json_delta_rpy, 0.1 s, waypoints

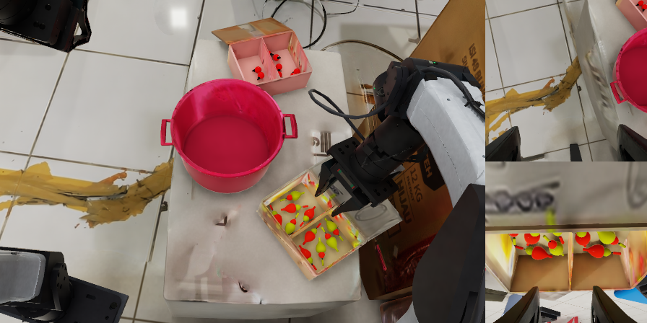R 262 -130 435, -34 25 -91, -61 -80 1, 37. L 277 270 644, 45 -3 -89, -2 -100 2, 66. Camera -6 -5 1049, 42 4 -91, 29 -95 10

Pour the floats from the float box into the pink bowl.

{"right": {"position": {"x": -6.4, "y": 3.0, "z": -20.8}, "rotation": {"roll": 0.0, "pitch": -0.4, "yaw": 0.4}, "grip": 0.36}, "left": {"position": {"x": -0.8, "y": 0.0, "z": -1.0}, "rotation": {"roll": -0.1, "pitch": 0.0, "yaw": 0.1}, "grip": 0.66}}
